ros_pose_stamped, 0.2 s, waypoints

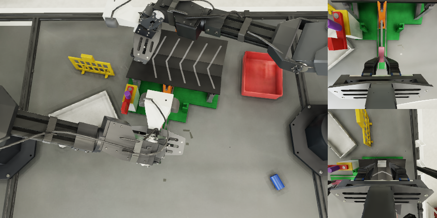R 255 67 89, 7 34 -94, 98 -21 0, 51. L 4 21 55, 34 -6 -94, -20 -98 -1, 20. Camera -146 -1 780, 30 0 -95, -1 -100 0
right_pose: {position: {x: 0.2553, y: 0.0666, z: 0.0891}, orientation: {x: -0.766, y: -0.619, z: -0.136, w: 0.110}}
right_gripper: {position: 0.0510}
left_pose: {position: {x: 0.0042, y: 0.0212, z: 0.0552}, orientation: {x: 0.980, y: -0.101, z: 0.173, w: 0.012}}
left_gripper: {position: 0.0196}

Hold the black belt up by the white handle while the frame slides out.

right_pose: {position: {x: 0.2535, y: 0.0659, z: 0.0729}, orientation: {x: -0.765, y: -0.620, z: -0.134, w: 0.109}}
right_gripper: {position: 0.0518}
left_pose: {position: {x: 0.0052, y: 0.0203, z: 0.0447}, orientation: {x: 0.980, y: -0.099, z: 0.174, w: 0.012}}
left_gripper: {position: 0.0000}
